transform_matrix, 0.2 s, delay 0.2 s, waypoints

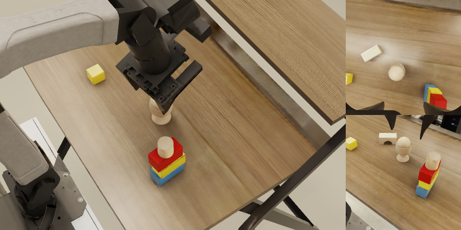R 264 10 135, 30 8 -95, 19 -98 -3, 74. Camera -8 -486 900, 31 47 -82, 84 -55 0
matrix: 0.937 0.187 0.296 0.264 0.170 -0.982 0.084 0.010 0.306 -0.029 -0.952 0.135; gripper: 0.074

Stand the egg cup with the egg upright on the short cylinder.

matrix: 0.941 0.084 0.327 0.286 0.079 -0.996 0.030 0.040 0.328 -0.003 -0.945 0.104
